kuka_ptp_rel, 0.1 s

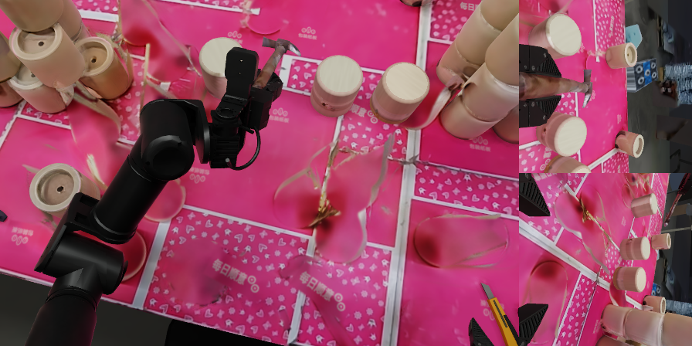R joints 43 -7 -61 -140 -14 39 69, 267 -440 234, 75 33 -58, 39 -92 -2, 108. L joints -49 18 -30 -97 79 61 61, 649 57 316, 79 -10 -60, -13 -99 0, 25. Camera 214 5 1021, 31 5 -95, 14 -99 0

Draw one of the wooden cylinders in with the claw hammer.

L: PTP_REL {A1 0.25, A2 0.07, A3 -0.90, A4 1.14, A5 -2.79, A6 -2.00, A7 -2.29}
L: GRIP(0.0)
